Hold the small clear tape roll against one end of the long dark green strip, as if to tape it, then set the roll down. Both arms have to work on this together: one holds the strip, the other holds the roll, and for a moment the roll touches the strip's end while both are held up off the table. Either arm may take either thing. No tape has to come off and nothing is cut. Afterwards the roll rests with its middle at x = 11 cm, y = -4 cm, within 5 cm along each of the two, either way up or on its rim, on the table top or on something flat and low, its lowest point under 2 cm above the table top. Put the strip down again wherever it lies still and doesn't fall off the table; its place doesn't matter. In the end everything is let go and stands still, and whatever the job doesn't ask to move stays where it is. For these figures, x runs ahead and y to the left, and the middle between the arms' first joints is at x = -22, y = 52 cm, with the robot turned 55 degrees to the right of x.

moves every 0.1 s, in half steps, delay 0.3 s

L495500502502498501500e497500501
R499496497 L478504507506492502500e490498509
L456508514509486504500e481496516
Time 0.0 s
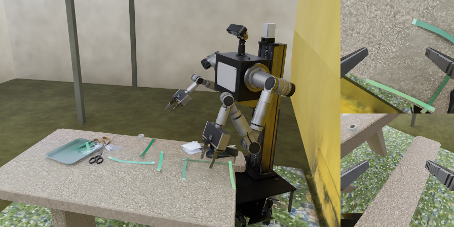C520 R493689786427563474467500594092e606665842 L544684589471595490466500594092e602669603

L437510521511480504500e472494524
L419514527515474506500e463490529
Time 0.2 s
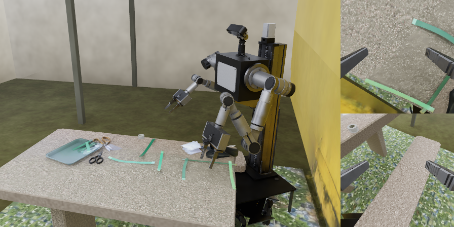C520 R493689786427563474467500594092e606665842 L543685589471595490465499594092e601669603

L408516534519470507500e460488534
L397516541519468507500e455484541
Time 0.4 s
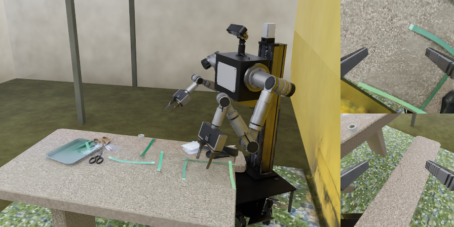C520 R493689786427563474467500594092e606665842 L538686591471595492459495591092e599668604

L387516550519466507500e449478545
L384516559519466507500e448472549
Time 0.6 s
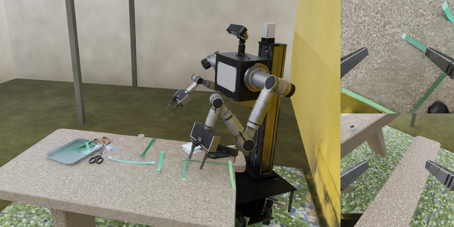C520 R493689786427563474467500594092e606665841 L531687593470595494452490587092e596668607

L386520566519468505500e448468549
L386516577519468505500e448464553
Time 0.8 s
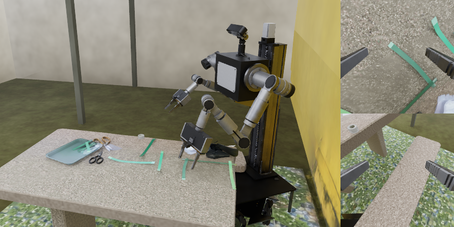C520 R493689786427563474467500594092e606665841 L517690599468595497439481577092e590665612

L393512582518470504500e451460552
L402514585516472504500e455458552
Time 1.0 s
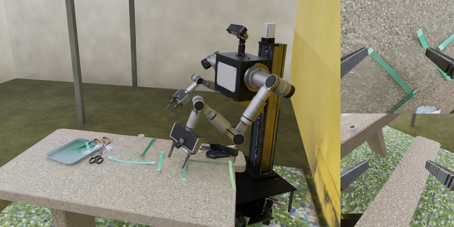C520 R493689786427563474467500594092e606665841 L505692605466594500430475566092e584662617

L409510590513474505500e459458553
L421508590511478504500e464458551
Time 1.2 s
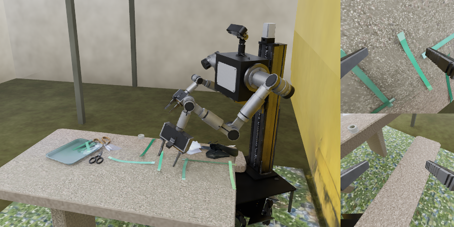C520 R493689786427563474467500594092e606665841 L493694613464593502422469555092e579658622

L430504589511482506500e470458546
L441502583509486505500e476462542
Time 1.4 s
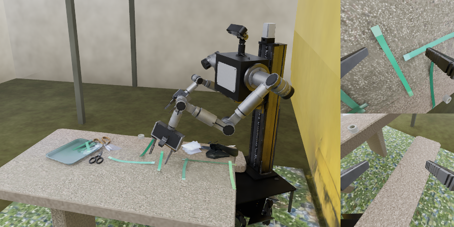C520 R493689786427563474467500594092e606665841 L482696622463593503417465544092e574654628

L456500573507488503500e478464537
L467500558506492502500e485472529
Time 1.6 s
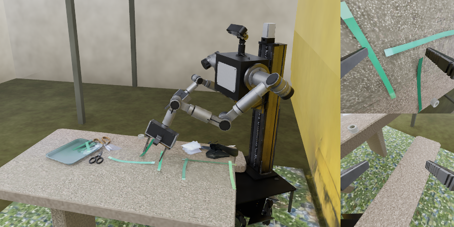C520 R493689786427563474467500594092e606665841 L476697629462592504415463537092e571650631

L478498543503494503500e490480522
L488500527e494490515
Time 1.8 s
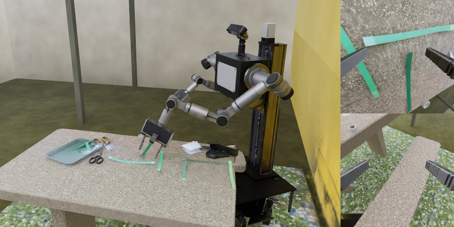C520 R493689786427563474467500594092e606665841 L469698640460591504413460529092e568646637

L495500513e498496506
L499498504
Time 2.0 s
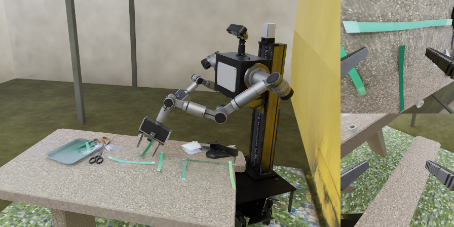C520 R493689786427563474467500594092e606665841 L466698644459591505413459526092e566643639

hold
hold
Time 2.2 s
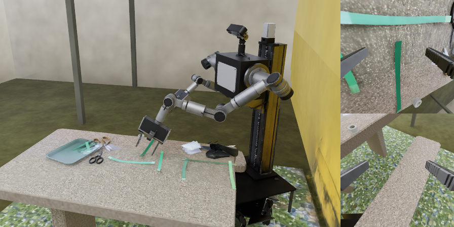C520 R493689786427563474467500594092e606665841 L465698647458591505413458525092e566642640

hold
hold
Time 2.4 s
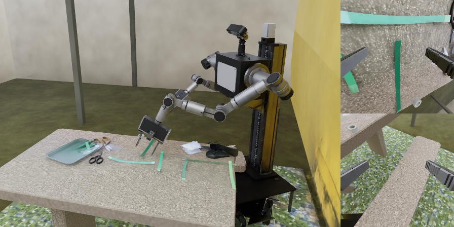C520 R493689786427563474467500594092e606665841 L464697648458591505413458525092e566642640

hold
R500504496e499502497
R491512484497498497500e486512493
R482520468493496495500e468526484
R473528452493492495500e453534476
R466534436492490493500e435540469
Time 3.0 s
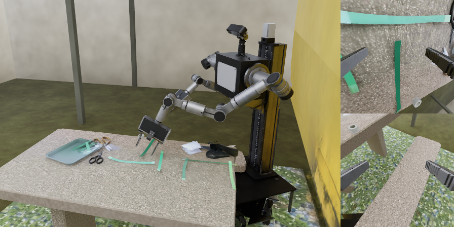C520 R493690785427563474466501594092e605666841 L464697648458591505413458525092e566642640

R460534419491486490500e417544460
R456530407493484491500e404542455
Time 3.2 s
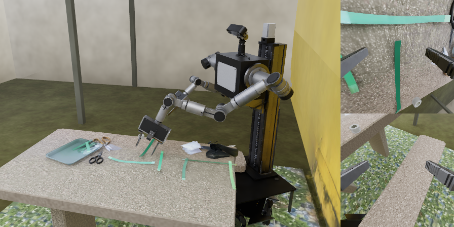C520 R490692781429564471465503593092e601669839 L464697648458591505413458525092e566642640

R451524398495482492500e392536451
R449518391498478493500e384528446
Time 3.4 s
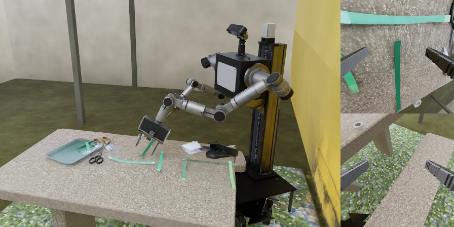C520 R487696774433566466461508592092e593673836 L464697648458591505413458525092e566642640

R449512391502476494500e380516444
R450504394507474494500e375506445
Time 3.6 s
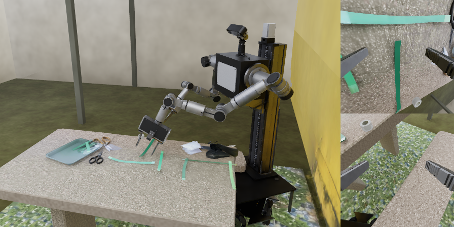C520 R482700763438567460455511589092e583677831 L464697648458591505413458525092e566642640

R448494406508476496500e377494446
R448488416511478500500e387482449
